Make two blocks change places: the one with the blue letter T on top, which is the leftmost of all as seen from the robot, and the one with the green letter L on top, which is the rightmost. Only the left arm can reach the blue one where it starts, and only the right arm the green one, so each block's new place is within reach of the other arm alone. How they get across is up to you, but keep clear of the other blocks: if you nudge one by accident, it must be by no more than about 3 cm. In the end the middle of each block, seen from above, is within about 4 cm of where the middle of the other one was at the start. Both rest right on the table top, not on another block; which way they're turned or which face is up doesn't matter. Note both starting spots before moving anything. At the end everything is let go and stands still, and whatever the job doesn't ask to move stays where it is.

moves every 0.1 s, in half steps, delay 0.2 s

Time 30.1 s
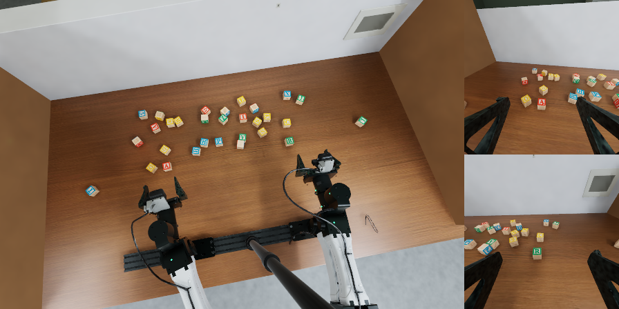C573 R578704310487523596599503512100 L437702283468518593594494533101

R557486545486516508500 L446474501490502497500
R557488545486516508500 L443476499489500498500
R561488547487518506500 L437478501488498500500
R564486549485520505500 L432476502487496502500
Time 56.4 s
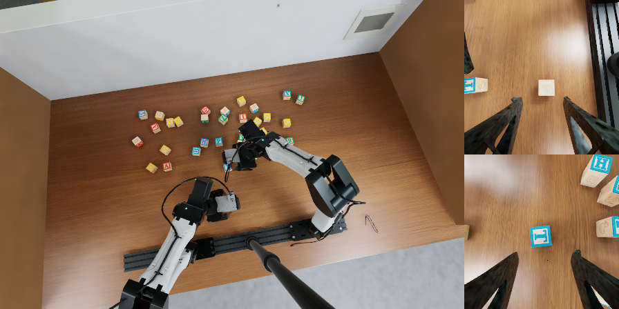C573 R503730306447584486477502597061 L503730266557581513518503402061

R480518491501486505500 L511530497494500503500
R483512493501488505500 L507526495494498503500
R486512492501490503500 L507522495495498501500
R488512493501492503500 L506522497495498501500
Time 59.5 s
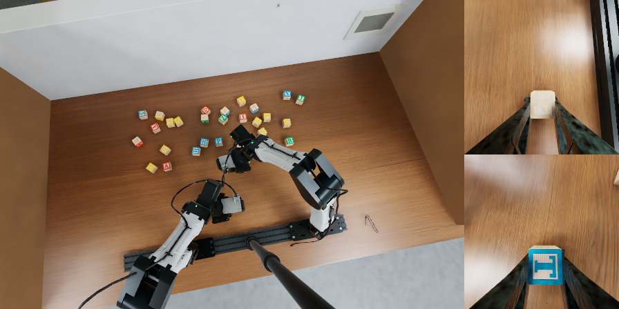C573 R500735301449583479469505595029 L504735263554584508521496402029

R589436542506546501490 L434446547511464497490
R591470534504544498490 L433468540506468497490
R593484531502542497490 L432476537506472497490
R590480536505542499490 L431476539508474498490
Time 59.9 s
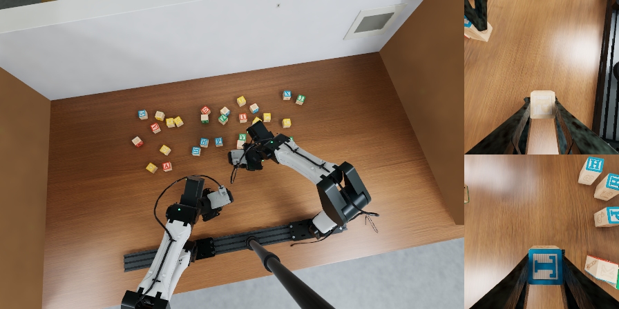C573 R513725304444582491489504599029 L491726269550584522544497410029

R589478538507542500490 L433478535508476498490
R590480536507540500490 L433482535508476498490
R591482534507540500490 L432486534506476497490
R591484534508540498490 L433486533506476497490
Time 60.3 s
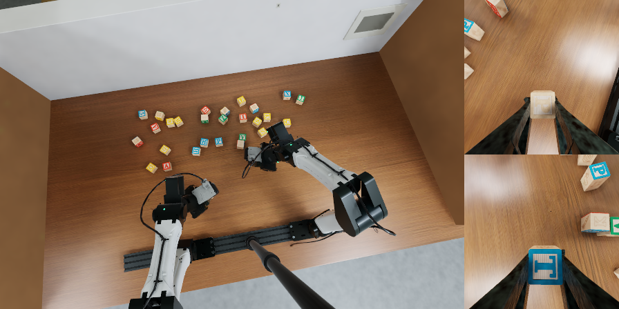C573 R528724307444583501508504600029 L479725274545583532560499420029

R591484534506540497490 L431484532506476497490
R592484537506540497490 L429482531507476500490
R593484535506540497490 L426484531507474500490
R594486533506538497490 L426484529507474500490
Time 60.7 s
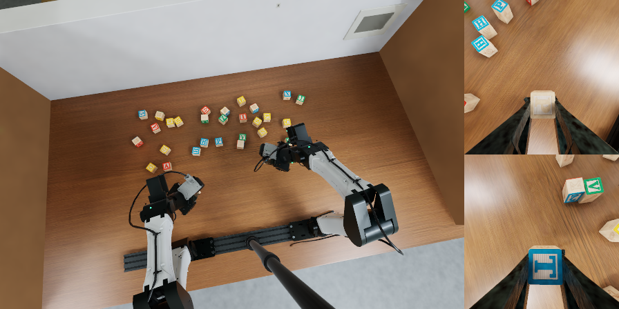C573 R542724310445583512527504596029 L466725278539583539573498432029

R594486533505538499490 L421486528507472500490
R592488532504538498490 L421484528507474500490
R592488532504536498490 L419484527507472500490
R592486532504536498490 L418484526507472500490
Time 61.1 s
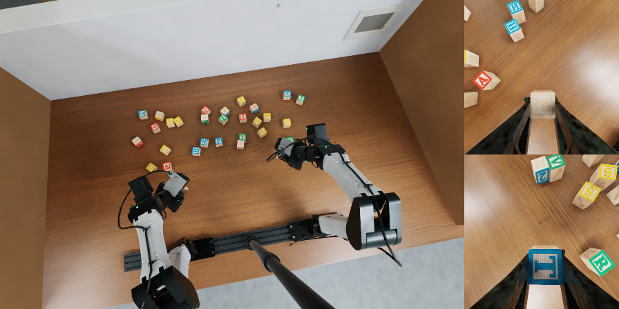C573 R556724315449583523546503589029 L453725281532583545584498445029

R592486532505536496490 L419484525507472500490
R592486532505536496490 L418486522507470500490
R593486535505536496490 L417486519507468500490
R594488541505536496490 L416486518505468499490
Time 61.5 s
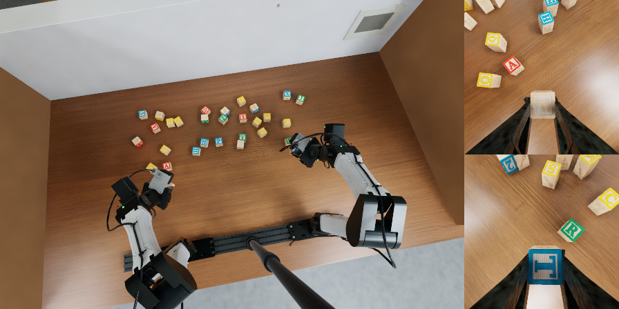C573 R569724318454583532561504579029 L440725284523583551591499459029

R596488546503538495490 L415486515504466498490
R599484553505538496490 L411486513504466500490
R600480555506540494490 L412488512503464499490
R601482556506540494490 L410490508503464499490
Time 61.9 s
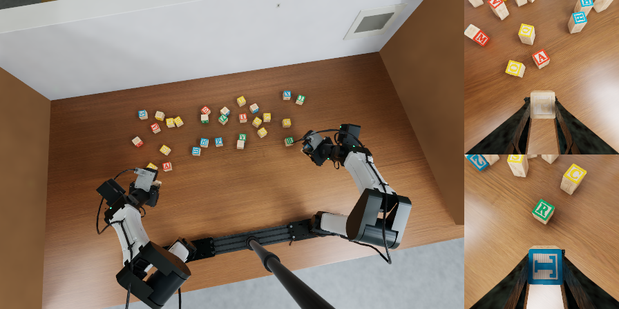C573 R582725322460583538574505567029 L427725286514582555597500475029

R602482555503540495490 L407492504500462500490
R603484553503542495490 L407492502500462500490
R604482556504542493490 L406492499500462500490
R604482556503542495490 L404492495500462500490
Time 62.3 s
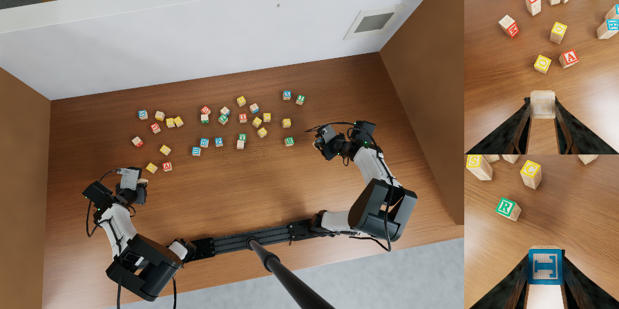C573 R595725328468583545585504553029 L413725287505582557600499492029

R605482554501542494490 L405492493500462500490
R607484555501544494490 L405492493501460503490
R607484555501544494490 L404492491499460502490
R607484555503544495490 L406492487500460500490
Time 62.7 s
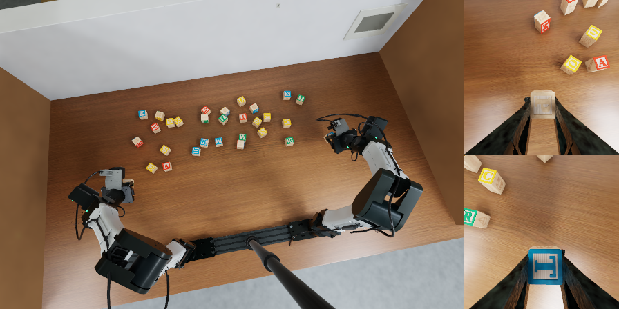C573 R608725335476584550593504537029 L399725286494582557600500510029

R608482553503546495490 L403494483500460500490
R610482554501546494490 L403494483500460500490
R610482554501546494490 L405494484500460500490
R611486552501546494490 L403496483500460500490
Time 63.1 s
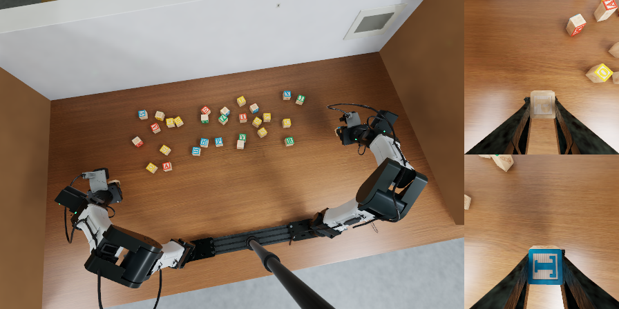C573 R620725343486584553598504520029 L386725284485582555596499528029

R612490551501546494490 L403502483499460502490
R613494549501546494490 L403506481499460502490
R605508542502538492490 L415522483500466500490
R591518534504530493490 L427530483500474500490
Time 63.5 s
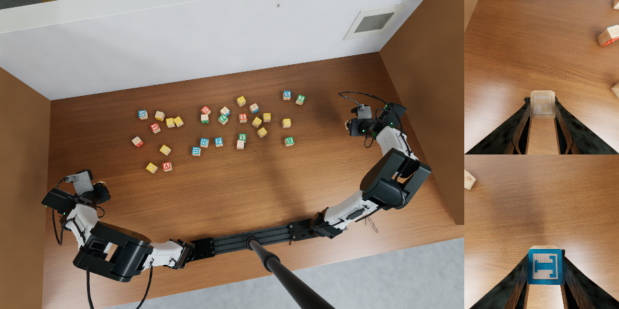C573 R632727351496584553600504502029 L372726282475582551590500544029

R577522523501524494490 L444536486500482500490
R566518517501518494490 L451530488499486502490
R561506519504516493490 L457520491499488502490
R554500518504514493490 L465514493499490502490
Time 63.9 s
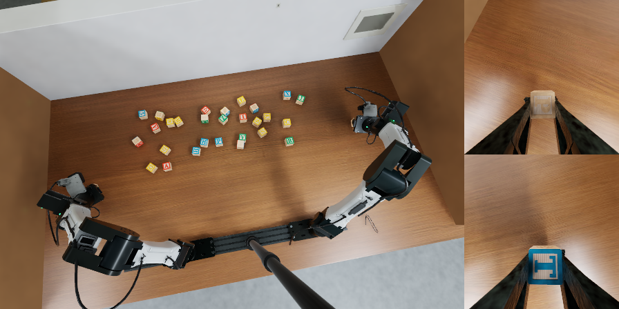C573 R640734354500585553600504494029 L364733281471582549586499552029

R549500512504512493490 L469512494501492503490
R542500511504512493490 L473512494501492503490
R542500508504510493490 L476512493501494503490
R540502507501510494490 L479512492499494502490
